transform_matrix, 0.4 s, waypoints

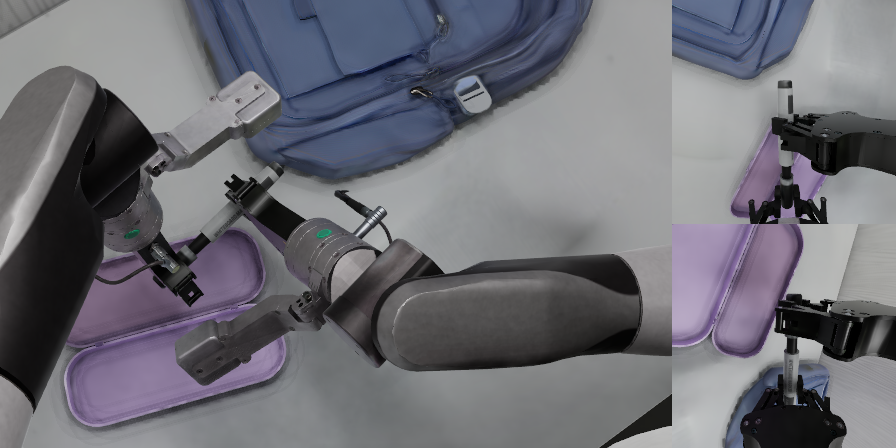R 463 -70 117, 73 7 -68, 67 13 73, 17. L 455 28 114, -9 -1 -100, -99 -12 9, 17. Camera 184 38 980, 23 -18 -96, -62 -79 0
right matrix: -0.136 0.671 0.729 0.463 0.990 0.126 0.068 -0.070 -0.047 0.731 -0.681 0.117; gripper: 0.017
left matrix: 0.118 -0.989 -0.092 0.455 -0.993 -0.118 -0.009 0.028 -0.002 0.093 -0.996 0.114; gripper: 0.017

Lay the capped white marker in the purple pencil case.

right matrix: -0.136 0.671 0.729 0.464 0.990 0.127 0.068 -0.070 -0.047 0.731 -0.681 0.118; gripper: 0.000
left matrix: 0.116 -0.989 -0.092 0.458 -0.993 -0.116 -0.009 -0.001 -0.001 0.093 -0.996 0.115; gripper: 0.000
